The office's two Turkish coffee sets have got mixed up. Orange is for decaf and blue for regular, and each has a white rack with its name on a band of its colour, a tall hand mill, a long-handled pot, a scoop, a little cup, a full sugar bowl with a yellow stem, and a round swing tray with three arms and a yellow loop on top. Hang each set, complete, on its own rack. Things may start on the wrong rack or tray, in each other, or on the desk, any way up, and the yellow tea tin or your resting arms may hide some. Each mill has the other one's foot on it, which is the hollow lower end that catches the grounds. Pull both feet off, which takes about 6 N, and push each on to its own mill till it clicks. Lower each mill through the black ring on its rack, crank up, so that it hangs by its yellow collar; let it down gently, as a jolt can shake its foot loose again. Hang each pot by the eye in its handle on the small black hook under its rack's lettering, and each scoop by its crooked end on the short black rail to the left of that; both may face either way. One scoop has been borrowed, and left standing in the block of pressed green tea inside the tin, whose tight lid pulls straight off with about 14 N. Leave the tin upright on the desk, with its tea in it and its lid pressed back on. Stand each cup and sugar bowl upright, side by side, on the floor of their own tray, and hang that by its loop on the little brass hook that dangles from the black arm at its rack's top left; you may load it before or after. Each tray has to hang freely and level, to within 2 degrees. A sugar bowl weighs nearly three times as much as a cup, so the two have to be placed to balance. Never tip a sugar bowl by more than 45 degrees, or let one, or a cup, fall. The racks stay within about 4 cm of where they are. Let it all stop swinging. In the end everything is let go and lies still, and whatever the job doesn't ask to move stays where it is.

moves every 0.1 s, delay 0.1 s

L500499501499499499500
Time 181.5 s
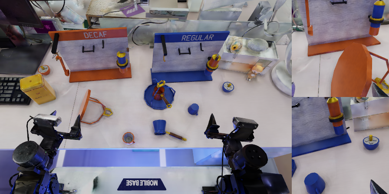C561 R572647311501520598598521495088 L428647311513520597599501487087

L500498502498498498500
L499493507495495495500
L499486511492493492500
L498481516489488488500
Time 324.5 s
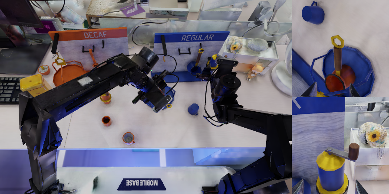C561 R574641368517516597599501483055 L516650331550586511428549450037

R500502499 L499500502502501502500
hold
hold
hold
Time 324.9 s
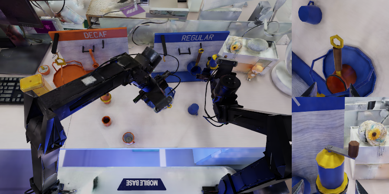C561 R574641367517517597599501483055 L516651332548587511426547453037

hold
hold
hold
hold
hold
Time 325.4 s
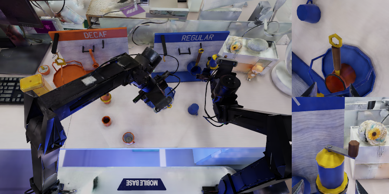C561 R574641367517517597599501483055 L516651332548587511425547453037

hold
hold
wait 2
L502503500
L503506501
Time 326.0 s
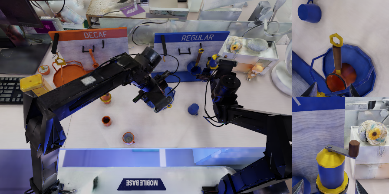C561 R574641367516517597599501483055 L516650332548587512426548453037

L507516502
L511525502
L509521501
L508519501
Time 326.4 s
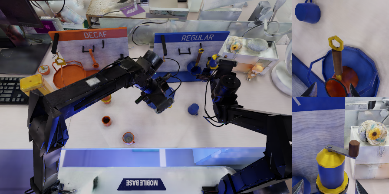C561 R574641367516517597599501483055 L519656333548587512425548454037

L508517502
L509519501
L507517500
L506513501
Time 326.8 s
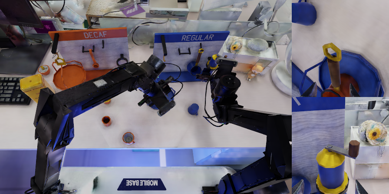C561 R574641367516517597599501483055 L521660333548587512426548454037

L505512501
L505512500
L505511500
L504510500
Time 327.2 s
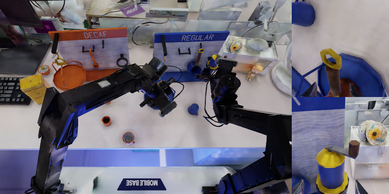C561 R574641367516517597599501483055 L523663334548587513426548454037

L503509500
L503508500
L503507500
L502506499
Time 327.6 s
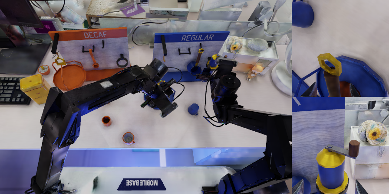C561 R574641367516517597599501483055 L523665334548587512426548454037

L501505499499499501463
L502504499499499501463
L501504499499499501477
L501504499498499500487
